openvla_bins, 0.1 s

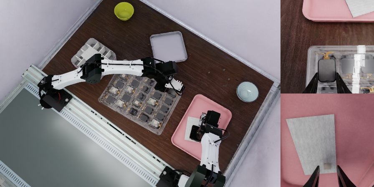R 290 211 1129, 3 22 98, 96 28 -9, 33. L 160 -19 1186, 49 48 73, -49 84 -22, 33. Camera 1175, 0 -28 -96

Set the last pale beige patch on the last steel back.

128 128 128 128 128 128 88 129 128 128 129 128 127 62
